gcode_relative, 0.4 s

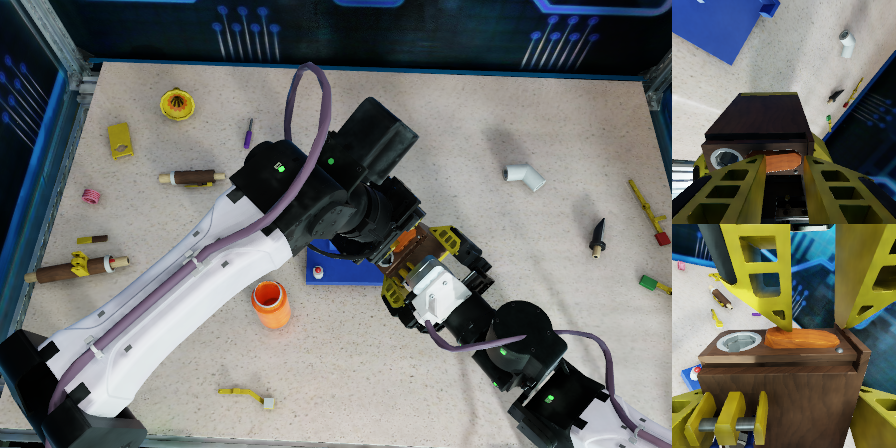R 287 -63 196, 80 58 -18, 58 -65 50, 76. L 300 -38 248, 20 -50 -84, 58 -63 52, 23. Camera 34 34 826, 43 1 -90, 4 -100 1

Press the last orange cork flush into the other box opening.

T1 G91 G1 X0.0 Y-0.3 Z0.0 A0.0 B-0.2 C-0.1 S35.0
T2 G91 G1 X0.0 Y0.5 Z-0.6 A0.2 B-0.1 C0.1 S22.1
